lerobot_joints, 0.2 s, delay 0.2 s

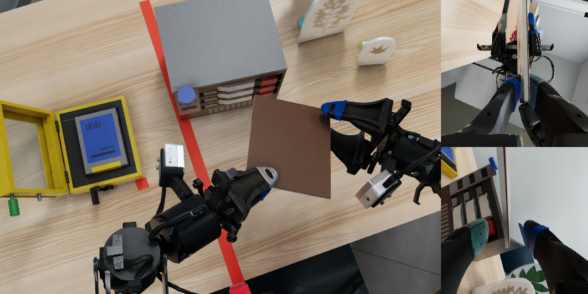R joints -6 42 -20 57 -21 -24 71, 261 -195 182, 67 74 5, 26 -30 92, 34. L joints 10 0 17 110 -73 29 63, 204 -92 232, 21 -92 -34, 27 -28 92, 4. Camera 137 -2 817, 21 -8 -98, -35 -94 0
{"right_j1.pos": -5.5, "right_j2.pos": 42.3, "right_j3.pos": -20.1, "right_j4.pos": 56.6, "right_j5.pos": -20.5, "right_j6.pos": -24.3, "right_j7.pos": 70.6, "right_grip.pos": 36, "left_j1.pos": 9.6, "left_j2.pos": -0.4, "left_j3.pos": 16.9, "left_j4.pos": 110.4, "left_j5.pos": -73.2, "left_j6.pos": 29.2, "left_j7.pos": 62.8, "left_grip.pos": 4}

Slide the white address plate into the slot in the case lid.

{"right_j1.pos": -7.8, "right_j2.pos": 43.6, "right_j3.pos": -18.3, "right_j4.pos": 52.8, "right_j5.pos": -17.3, "right_j6.pos": -25.7, "right_j7.pos": 77.2, "right_grip.pos": 37, "left_j1.pos": 9.6, "left_j2.pos": -0.4, "left_j3.pos": 16.9, "left_j4.pos": 110.4, "left_j5.pos": -73.0, "left_j6.pos": 29.2, "left_j7.pos": 62.8, "left_grip.pos": 0}
